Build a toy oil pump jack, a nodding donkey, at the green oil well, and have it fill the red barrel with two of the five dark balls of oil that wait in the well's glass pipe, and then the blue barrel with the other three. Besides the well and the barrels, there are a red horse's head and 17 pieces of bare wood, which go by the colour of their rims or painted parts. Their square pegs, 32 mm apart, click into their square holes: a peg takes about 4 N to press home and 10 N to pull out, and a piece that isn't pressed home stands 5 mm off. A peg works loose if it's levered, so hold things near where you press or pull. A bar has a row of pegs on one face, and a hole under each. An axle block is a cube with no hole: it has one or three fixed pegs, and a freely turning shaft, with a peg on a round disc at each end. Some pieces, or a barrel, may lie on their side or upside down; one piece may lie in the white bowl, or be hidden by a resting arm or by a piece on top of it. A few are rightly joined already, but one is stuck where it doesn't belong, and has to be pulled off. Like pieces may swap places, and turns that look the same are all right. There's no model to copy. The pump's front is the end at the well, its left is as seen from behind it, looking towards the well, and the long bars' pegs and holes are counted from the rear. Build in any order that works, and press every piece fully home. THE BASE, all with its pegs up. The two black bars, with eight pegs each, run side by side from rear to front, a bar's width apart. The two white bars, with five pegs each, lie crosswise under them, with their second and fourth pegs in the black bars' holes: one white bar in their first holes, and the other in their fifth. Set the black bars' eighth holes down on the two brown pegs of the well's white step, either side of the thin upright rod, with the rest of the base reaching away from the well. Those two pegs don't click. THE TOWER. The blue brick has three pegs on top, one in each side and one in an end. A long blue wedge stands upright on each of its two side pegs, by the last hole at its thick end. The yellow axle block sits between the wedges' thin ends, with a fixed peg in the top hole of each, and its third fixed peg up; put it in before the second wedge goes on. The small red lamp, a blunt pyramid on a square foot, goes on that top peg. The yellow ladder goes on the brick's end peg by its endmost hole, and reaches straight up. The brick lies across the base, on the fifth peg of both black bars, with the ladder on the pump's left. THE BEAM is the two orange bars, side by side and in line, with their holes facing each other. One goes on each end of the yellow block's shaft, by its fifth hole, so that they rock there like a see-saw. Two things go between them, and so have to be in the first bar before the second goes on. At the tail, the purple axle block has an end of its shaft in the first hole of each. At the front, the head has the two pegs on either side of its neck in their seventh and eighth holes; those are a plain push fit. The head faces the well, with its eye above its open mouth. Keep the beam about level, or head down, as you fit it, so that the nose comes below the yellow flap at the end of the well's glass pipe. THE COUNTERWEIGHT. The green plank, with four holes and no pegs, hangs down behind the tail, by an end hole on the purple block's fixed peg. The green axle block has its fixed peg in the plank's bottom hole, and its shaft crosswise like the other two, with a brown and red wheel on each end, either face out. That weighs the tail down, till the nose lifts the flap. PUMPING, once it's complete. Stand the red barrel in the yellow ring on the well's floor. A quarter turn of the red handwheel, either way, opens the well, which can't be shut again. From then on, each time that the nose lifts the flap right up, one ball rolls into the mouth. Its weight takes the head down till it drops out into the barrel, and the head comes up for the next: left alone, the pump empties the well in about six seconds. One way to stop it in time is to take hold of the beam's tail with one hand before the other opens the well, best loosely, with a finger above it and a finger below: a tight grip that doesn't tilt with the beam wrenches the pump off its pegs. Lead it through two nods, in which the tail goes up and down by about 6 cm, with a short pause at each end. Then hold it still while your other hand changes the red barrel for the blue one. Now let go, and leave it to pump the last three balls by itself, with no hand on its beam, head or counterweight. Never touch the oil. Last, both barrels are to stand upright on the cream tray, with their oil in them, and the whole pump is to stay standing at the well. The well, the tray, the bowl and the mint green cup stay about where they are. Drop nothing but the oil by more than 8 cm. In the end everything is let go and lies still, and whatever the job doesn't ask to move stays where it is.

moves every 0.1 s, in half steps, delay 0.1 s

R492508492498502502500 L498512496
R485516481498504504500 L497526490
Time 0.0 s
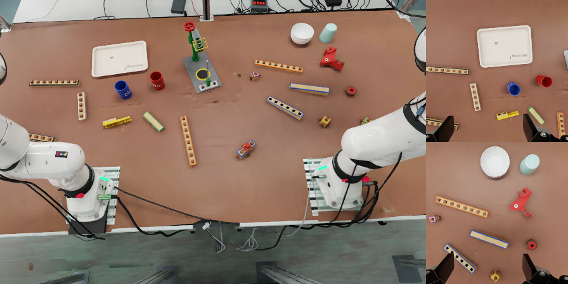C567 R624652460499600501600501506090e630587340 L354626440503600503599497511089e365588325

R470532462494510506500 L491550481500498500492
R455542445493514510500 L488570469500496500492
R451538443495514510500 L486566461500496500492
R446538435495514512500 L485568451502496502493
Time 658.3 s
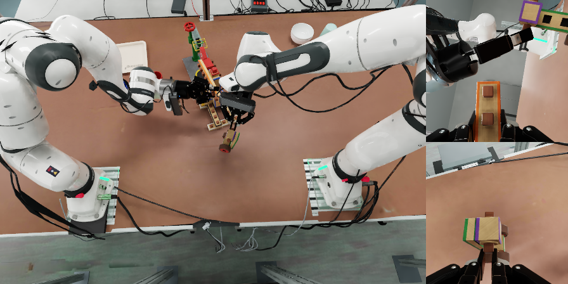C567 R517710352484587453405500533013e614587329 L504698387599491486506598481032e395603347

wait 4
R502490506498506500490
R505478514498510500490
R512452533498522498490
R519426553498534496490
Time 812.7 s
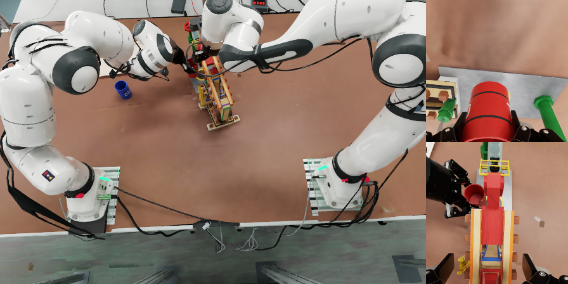C567 R494691420491595531594497535090e603595348 L472735448544587523452502588060e404610350

L544538539504484502490
L538536536506486502490
L532534532506488502490
L522536527506490504490
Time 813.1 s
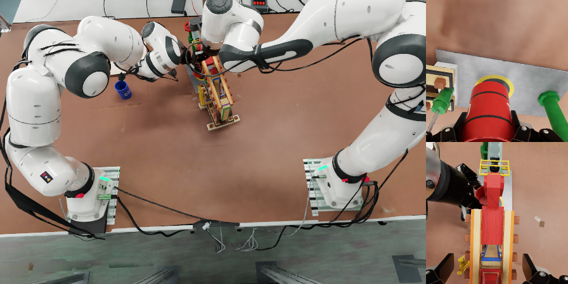C567 R494691420491595531594497535090e603595348 L479737451543587525446502584060e409614351

L517538525504492504490
L513540523504492504490
L511540523506494504490
L509538523506494504490
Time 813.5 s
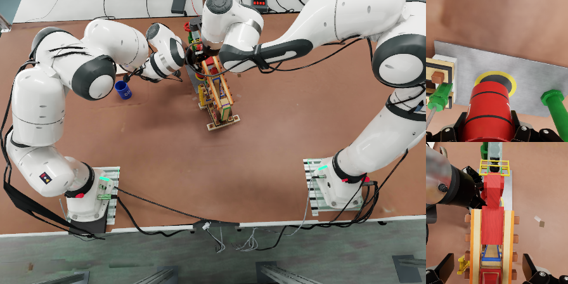C567 R494691420491595531594497535090e603595348 L482738452543587526444503583060e411617351

L505538520506496504490
L503538518506496504490
L501536518504496502490
L501532516504498502490
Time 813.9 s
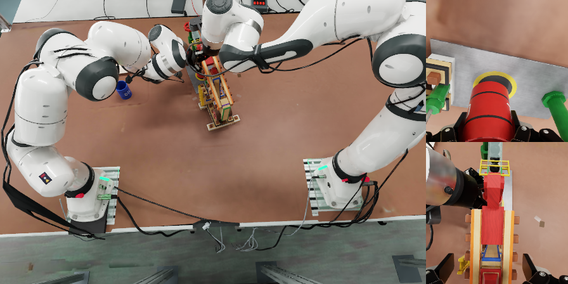C567 R494691420491595531593497535090e603595348 L483740453542587527443502582060e412618352

L501528516
L501526514
L501526514
L499526514
L501524514
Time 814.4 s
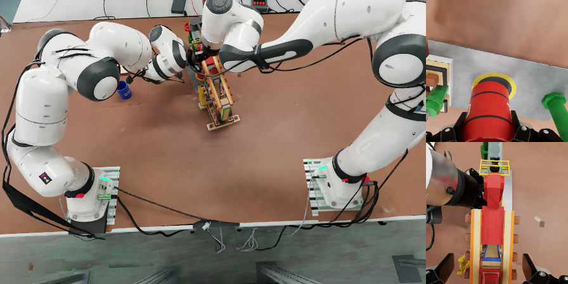C567 R494691420491595531593497535090e603595348 L483741453542587527443501582060e413619353

L501518510
L504508506
L504500502
L504494498
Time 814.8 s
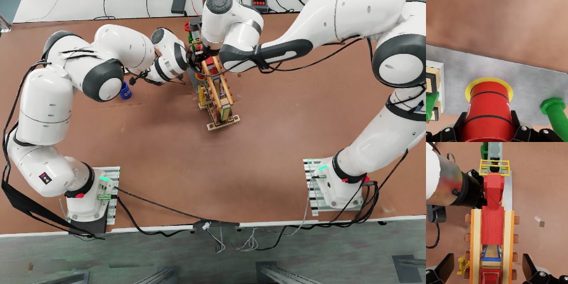C567 R494691420491595531593497535090e603595348 L483745455540587529442500582060e414622354

L500494496
L498494496
L498496496
L498496496
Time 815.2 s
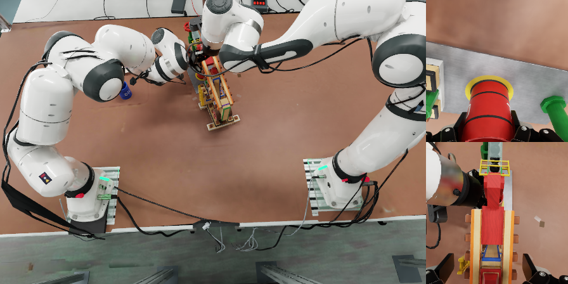C567 R494691420491595531593497535090e603595348 L483744455541587529442500582060e414622354

L498496496
L498496496
L498496496
L498496496
L498496496500500500514
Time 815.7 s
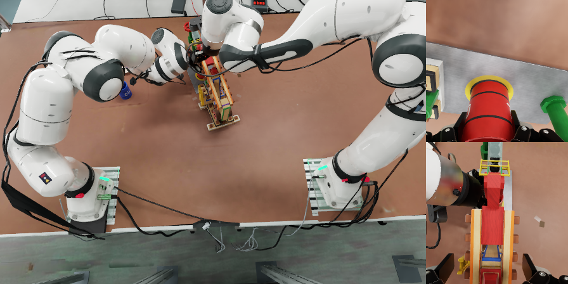C567 R494691420491595531593497535090e603595348 L483744455541587529442500582060e414622354

L498496496500500500513
L498496496500500500513
L496496496500500500508
L496500494
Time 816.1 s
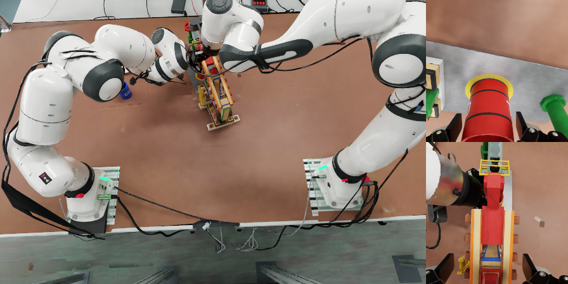C567 R494691420491595531593497535090e603595348 L483744455541586529442500582073e414622354

L494502494
L494504494
L494504496
L496502498
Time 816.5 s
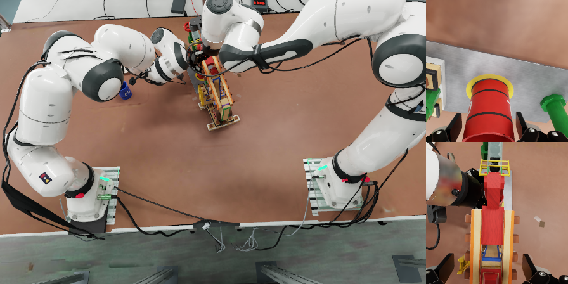C567 R494691420491595531593497535090e603595348 L483744455541586529442500582073e414621354

hold
hold
R504498498498498506500 L498492500
R506494496495498510500 L496488498
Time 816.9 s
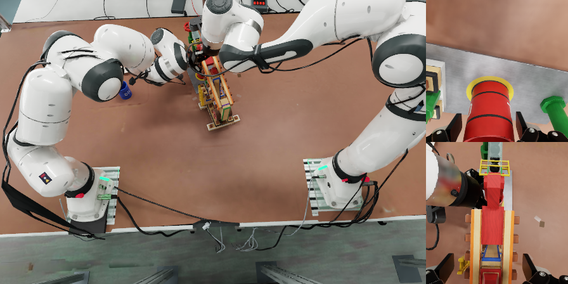C567 R494691420491595531593497535090e603595347 L483744454541587529442500582073e414621353

R517488489491494519491 L488472493
R527482480486490529491 L481460487
R538474474484486537484 L473444482
R548468471484486541492 L467434480
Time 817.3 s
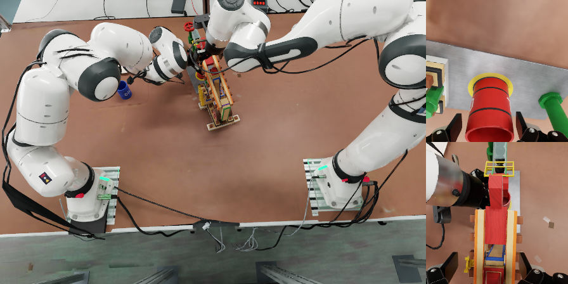C567 R494689420479594527592510538082e606593344 L482740454541586530442500581073e412618352

R552466467483486543486 L467426480
R550466465483486545492 L471422478
R546466463485484545486 L481434479
R542466464485484545492 L487446483496502504500
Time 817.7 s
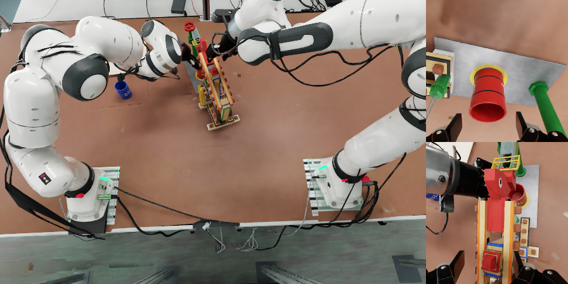C567 R500685416455588515584536541067e614588335 L478729453542585531442499581073e408611347

R538468466485484545490 L493470486496500504500
R536468468483484545500 L494490492496500506500
R532480466481482547500 L496504494494500506500
R526490463481480549500 L498508498494500506500
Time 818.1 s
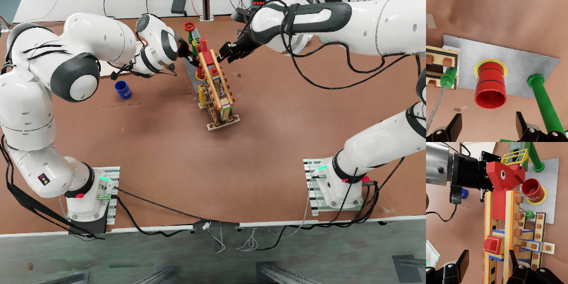C567 R508682412436576505571557542057e618586327 L477723451543585531443499582073e406607344

R522514463481480551500 L498508500496500506500
R520534463481480553500 L498506502496500506500
R518548465481482553500 L500506502
R518558473479482553500 L502504502
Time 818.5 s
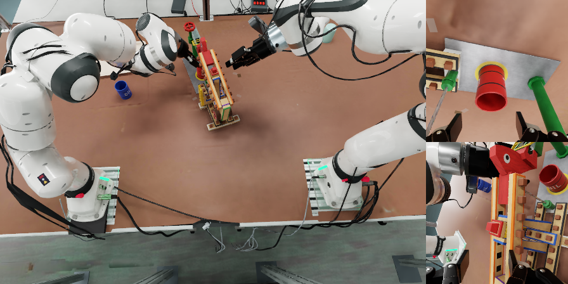C567 R514685407420559491551576541056e621586327 L477723450542586529443499582073e406607344

R513564481479482555500 L504504504
R509566488479484555500 L504502504
R506566496481486555500 L504502506
R502560502481488551500 L504502506
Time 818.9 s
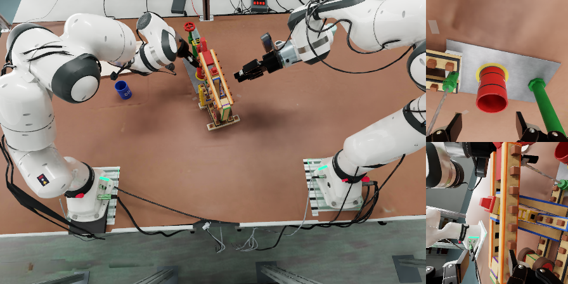C567 R521695400410538478529589535056e620588338 L476724450541587529443500582073e406607343

R496546508485490545500 L504502506
R491534516488494539500 L504502506
R485522519492496536500 L504502506
R485514519494496532500 L504504506
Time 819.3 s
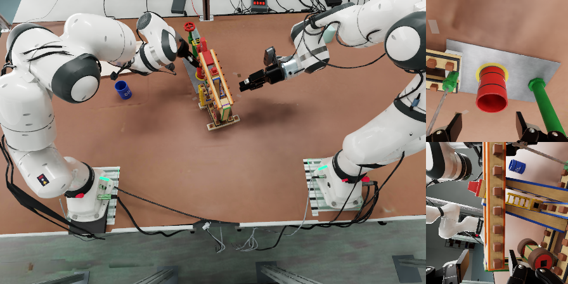C567 R524704397407520470511595528056e619593354 L477723450541587529443500582073e407607343

R487510519496496528500 L502504504
R489508519497496524500 L502504504
R489504519499496520500 L500504502
R493506516499496520500
